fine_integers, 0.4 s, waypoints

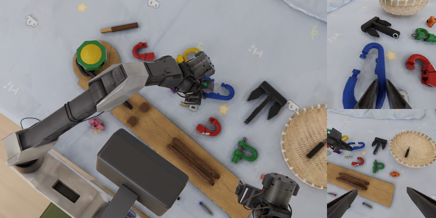R 280 -265 219, 33 8 -94, 23 -97 0, 94. L 460 7 38, 22 -44 -87, -89 -45 1, 16. Camera 167 -38 1190, 15 11 -98, 58 -82 0
28037,-26473,21913,-30344,-3562,-5376,9420,45985,660,3840,23911,-14669,6177,1570

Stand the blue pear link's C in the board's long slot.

28026,-26491,21893,-30341,-3565,-5362,9420,46172,485,5355,23867,-14653,6432,0
